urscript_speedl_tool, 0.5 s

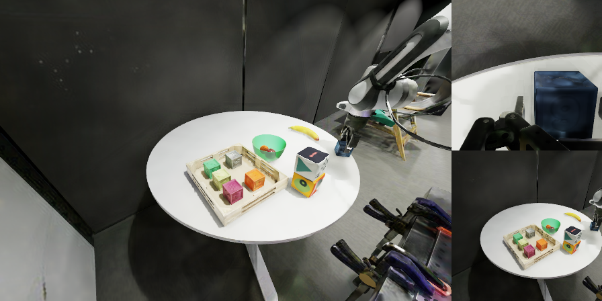R 539 441 635, -1 100 0, -34 0 -94, 80. Camera 476, -2 57 82, 100 4 0

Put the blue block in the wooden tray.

speedl(in_tool([-0.002, -0.003, 0.000, 0.00, -0.01, 0.01]), a=5)
rq_move(139)
